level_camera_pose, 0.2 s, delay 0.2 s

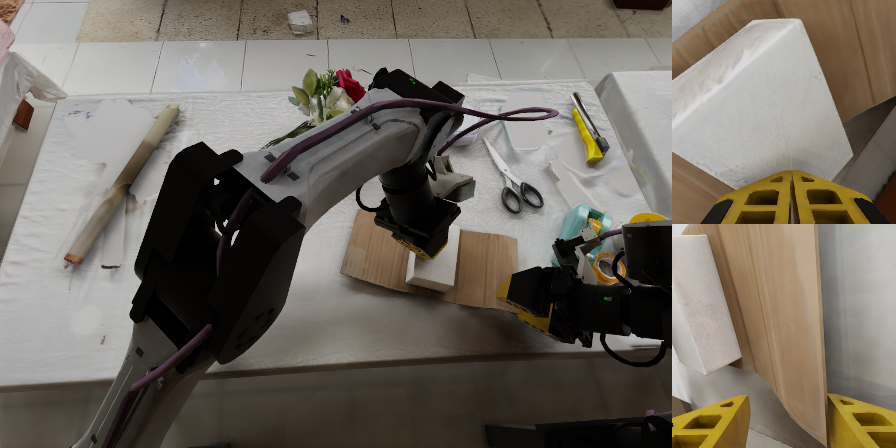R 261 521 138, -63 73 27, 67 68 -29, 39. L 145 505 207, 38 85 -37, 62 -53 -58, 0. Camera 556, 2 90 44, 100 -3 0
R565630285437573527567568471039 L536626302538585463562447442000

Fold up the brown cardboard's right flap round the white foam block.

R559619287431566530560576473039 L536627302539585464562447442000
